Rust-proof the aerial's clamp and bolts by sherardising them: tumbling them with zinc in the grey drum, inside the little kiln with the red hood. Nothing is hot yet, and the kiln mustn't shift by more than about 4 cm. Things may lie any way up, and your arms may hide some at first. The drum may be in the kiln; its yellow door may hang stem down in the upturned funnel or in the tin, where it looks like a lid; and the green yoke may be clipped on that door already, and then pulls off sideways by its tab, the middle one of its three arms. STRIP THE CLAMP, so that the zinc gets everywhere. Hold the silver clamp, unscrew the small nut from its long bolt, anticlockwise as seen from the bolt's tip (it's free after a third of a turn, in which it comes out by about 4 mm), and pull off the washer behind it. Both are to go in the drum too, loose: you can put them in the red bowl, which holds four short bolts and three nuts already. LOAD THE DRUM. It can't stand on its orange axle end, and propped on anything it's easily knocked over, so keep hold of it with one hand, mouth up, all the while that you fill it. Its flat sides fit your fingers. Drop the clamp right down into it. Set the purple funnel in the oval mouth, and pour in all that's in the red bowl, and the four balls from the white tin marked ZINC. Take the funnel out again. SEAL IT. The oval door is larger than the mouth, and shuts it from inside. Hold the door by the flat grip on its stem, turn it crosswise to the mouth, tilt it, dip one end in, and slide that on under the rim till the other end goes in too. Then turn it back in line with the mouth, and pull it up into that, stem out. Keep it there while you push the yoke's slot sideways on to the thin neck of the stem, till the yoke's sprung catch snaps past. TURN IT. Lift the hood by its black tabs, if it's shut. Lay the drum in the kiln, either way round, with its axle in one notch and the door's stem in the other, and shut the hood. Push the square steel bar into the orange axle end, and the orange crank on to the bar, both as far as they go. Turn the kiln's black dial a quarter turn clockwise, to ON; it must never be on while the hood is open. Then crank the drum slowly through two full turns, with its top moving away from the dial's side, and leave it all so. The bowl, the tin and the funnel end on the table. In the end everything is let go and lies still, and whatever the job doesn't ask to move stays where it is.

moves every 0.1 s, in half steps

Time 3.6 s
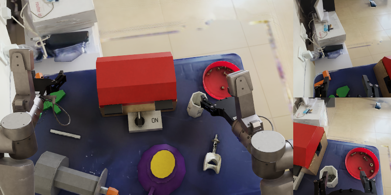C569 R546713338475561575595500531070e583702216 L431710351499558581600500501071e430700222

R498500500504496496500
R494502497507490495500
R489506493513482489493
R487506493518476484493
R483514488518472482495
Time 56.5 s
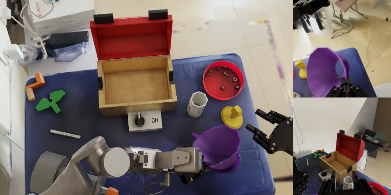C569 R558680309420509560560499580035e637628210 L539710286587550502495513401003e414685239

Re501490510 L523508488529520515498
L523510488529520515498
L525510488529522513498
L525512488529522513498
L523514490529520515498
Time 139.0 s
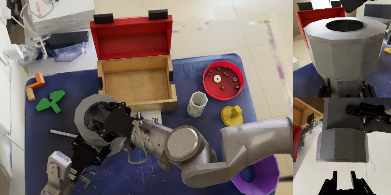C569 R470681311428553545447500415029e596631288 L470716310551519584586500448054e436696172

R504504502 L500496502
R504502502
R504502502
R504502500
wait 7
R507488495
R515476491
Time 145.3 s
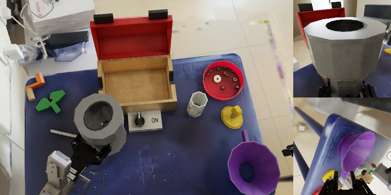C569 R590719299437577493434442452025e637635233 L470715310551518584586500448054e436696172

hold
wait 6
R494510497
R490520497500498500500
R482528496
R478528498
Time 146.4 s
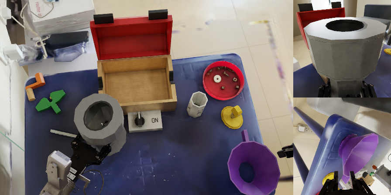C569 R588723299437577493435442451025e637635235 L470715310551518584586500448054e436696172

R480526496
R486514495
R488512495
R488512499
R486512497
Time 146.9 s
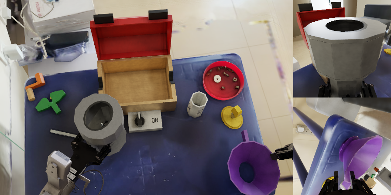C569 R585727298437577493434442452025e636635237 L470715310551518584586500448054e436696172

R488510497
R488510497
R488512499
R490510499
R494504497500498500475
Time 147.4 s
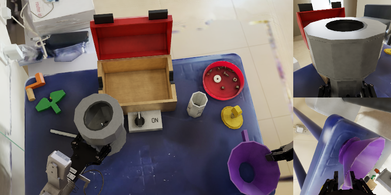C569 R583730298437577492435442451018e636636238 L470715310551518584586500448054e436696172

R498500500500498500475
R498500500500500500488
hold
hold
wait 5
R500488500
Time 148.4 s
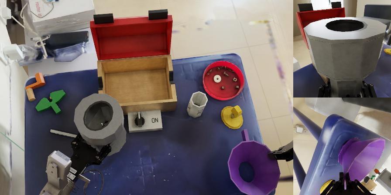C569 R583730297437577492435442451003e636635238 L470715310551518584586500448054e436696172

R500478500
R488454515506500503498
R475436526508500505498
R460442538513500509498
R451458547517500510498
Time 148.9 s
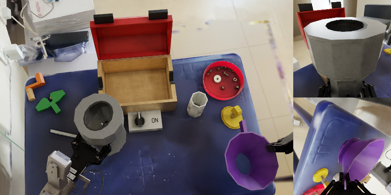C569 R577720302435576497436443449003e636635236 L470715310551518584586500448054e436696172

R449468547517500508498
R467476531510498505498
R467476529509498507498
R456470542513500509498
R447464547515500510498
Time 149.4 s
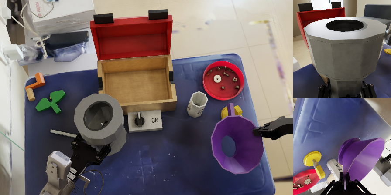C569 R567714312430572505439445443003e636635240 L470715310551518584586500448054e436696172

R465476529510498505498
R465474527510500505498
R456466538513502507498
R446458543515500510498
R465472525509500507498
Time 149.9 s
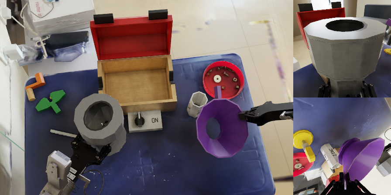C569 R558707320427567513441447439003e634635244 L470715310551518584586500448054e436696172

R455462532511502509498
R435446550515504512498
R418430554519504514498
R418430552517506516498
R421428546515506516498
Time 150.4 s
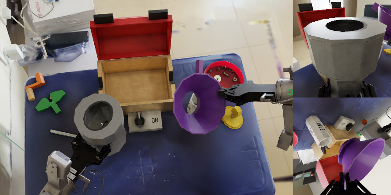C569 R543695331422558524443449436003e633635249 L470715310551518584586500448054e436696172

R421426544515506516498e487512529
R422420540513508515498e487514529
R420424534508510517498
R419422530506510517498
R419420528504512517498
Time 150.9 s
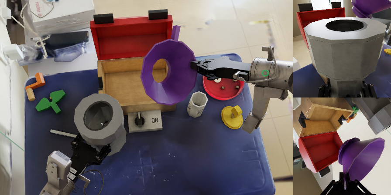C569 R522675343418543538442446439003e628636258 L470715310551518584586500448054e436696172

R417416524502512516498
R416416518500514516498
R413418507494516516498
R408422497488516515498
R415438482483516508498
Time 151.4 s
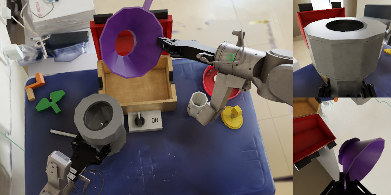C569 R504659347421537549441436452003e622635267 L470715310551518584586500448054e436696172

R425456470480514504498
R444468474486508503498e469500533
R453482463484508498498e469500529
R453496451474512495498
R460492460484502496498
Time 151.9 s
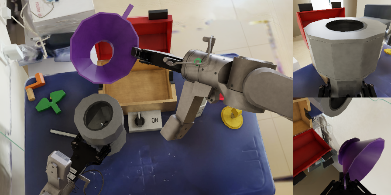C569 R490655337428549549434429475003e613634277 L470715310551518584586500448054e436696172

R472494459486502495498
R477510447477508490498
R474502453485502492498
R482502454487500491498
R491512451483504488498
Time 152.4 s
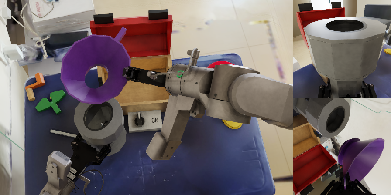C569 R487660326436564542426433491003e607631281 L470715310551518584586500448054e436696172

R485508448487502491498
R491500473494500495498
R492498479494498497498
R496502476492500495498
R494502477492502495498
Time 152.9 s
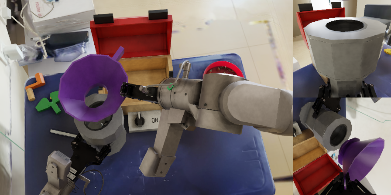C569 R486663317441572537422438498003e604629283 L470715310551518584586500448054e436696172

R494500479494500495498
R494498483496500498498
R493498487498500498498
R495498485496500498498
R495500485e496476500
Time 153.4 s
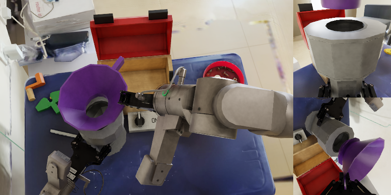C569 R485664313444576533420440502003e602628284 L470715310551518584586500448054e436696172

R495498487498500498498e496472500
R499498494
R496496500
R496496502
R496496502
R498496502
R498496502
R498496502
R498496502
R498496502
R498496502
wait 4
R498498502496500498498
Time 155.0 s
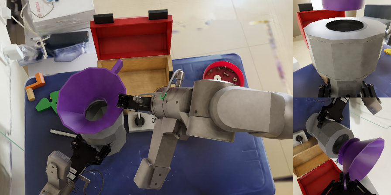C569 R485664312446577533419442502003e601624285 L470715310551518584586500448054e436696172

R498498504494500497498
R495500508491498491498
R495506506487496485498e469464511
R491506507489496485498e465458509
R495508512491498485498
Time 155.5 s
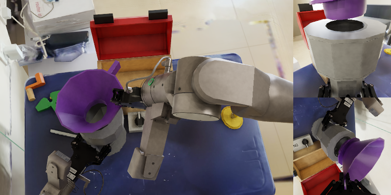C569 R484665313453585524413451505003e595619287 L470715310551518584586500448054e436696172

R497512508495500491498
R498514504
R500512500e501476494
R498514500500500502498e507474491
R502512504506500505498
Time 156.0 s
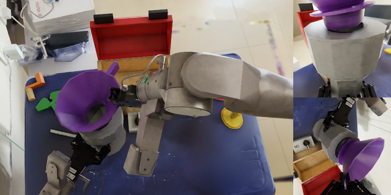C569 R482668314454585523413451506003e594615287 L469715310550518584586500449054e436696172

R504514498505500509498
R509516495505500509498 L504496498
R506512497503500506498 L504496498
R506514497502500504498 L504496498
R507516495503500506498 L504496498
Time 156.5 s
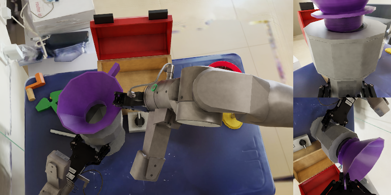C569 R483670313448581527416445503003e598618285 L469716310550519585586500449054e436696172

R507514495 L506496499
R507516495502500504498 L506496499
R506514497503500506498 L504496498
R504512496 L504496498
R504512496502500502498 L504496498
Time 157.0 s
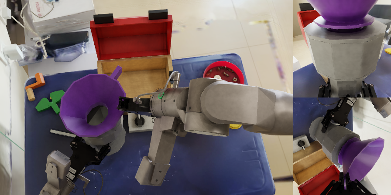C569 R484673313445578529419442502003e602620284 L469715310550518584586500449054e436696172

R506514497502500504498 L504498498
R506512497 L504498498
R504508496
R500504498
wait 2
R500502498502500500522
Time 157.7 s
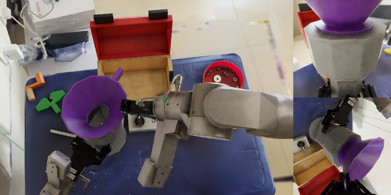C569 R485674312443577530420440502005e603621283 L470715310551518584586500449054e436696172

R500502498502500500522
R502504498500500500516
R504504498
R504504498
R504504498
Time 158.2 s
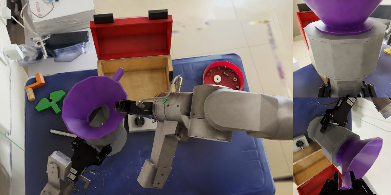C569 R485674312443576530420440501023e604621283 L470715310551518584586500448054e436696172

R502504498
R502504498
R502504498
R502504498
R502504498
R502504498
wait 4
R508492497
R515482493
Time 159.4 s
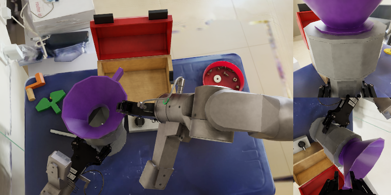C569 R486674311443577530420440502023e605622282 L470715310551518584586500448054e436696172

R533470495496502500500
R551464497494506501500
R559488516492512501500
R558514526488514501500
R559530530484516498500
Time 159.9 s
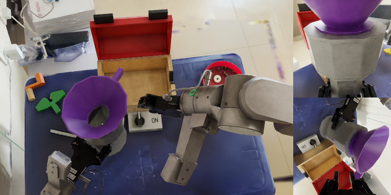C569 R499672313446580527420441513023e613622275 L470715310551518584586500448054e436696172

R540522522490512499500
R538522522490512499500
R548530525486514499500
R559536530486518499500
R538524520490512501500e516520485
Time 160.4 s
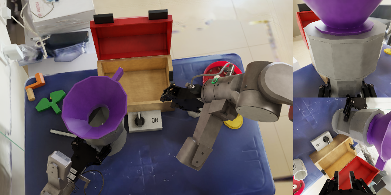C569 R511680319450583525422444528023e619626271 L470715310551518584586500448054e436696172

R536524518490510501500e513520487
R546530525488512501500
R557538530486516499500
R538526520490512499500
R536526518490510499500
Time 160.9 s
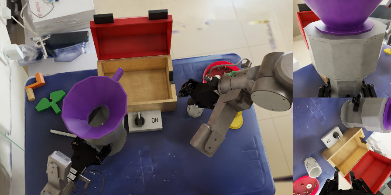C569 R521687324452585521425448540023e622629267 L470715310551518584586500448054e436696172

R546534523486512499500
R555544530484516498500
R536528520492512499500
R536528518492512499500
R544536522488512501500
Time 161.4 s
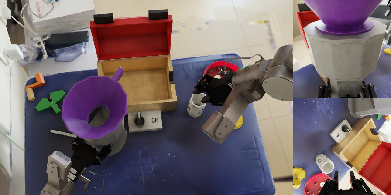C569 R532695329455588517429454553023e623631266 L470715310551518584586500448054e436696172

R554546527486516499500
R536530520490512499500
R534530517490510499500
R544538522488512499500
R552548525486514499500
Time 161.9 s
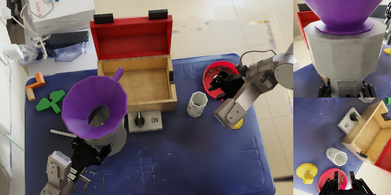C569 R544705335458590512435460565023e623633266 L470715310551518584586500448054e436696172

R533530515492508499500
R531532515492510499500
R540540522488512501500
R550550525486514499500
R532532517492510497500
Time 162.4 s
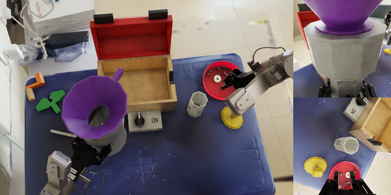C569 R554715339459591508442467574023e622635267 L470715310551518584586500448054e436696172

R529532515492508499500
R536542520488510501500
R546550523488514499500
R531534515492510497500
R523526512494506499500
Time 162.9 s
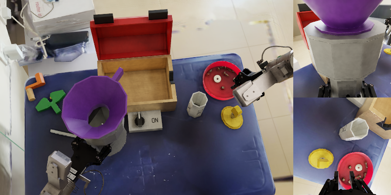C569 R562724343460592504448474581023e619638270 L470715310551518584586500448054e436696172

R521526514494506501500
R523526512494506499500
R517522510494504499500
R511516509496504500500
R509514507496504500500
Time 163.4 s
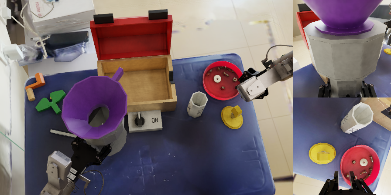C569 R567729346461592501451478584023e616640273 L470715310551518584586500448054e436696172

R508510505
R507510507498504500500
R507510507
R507510507498502500500
R504506504
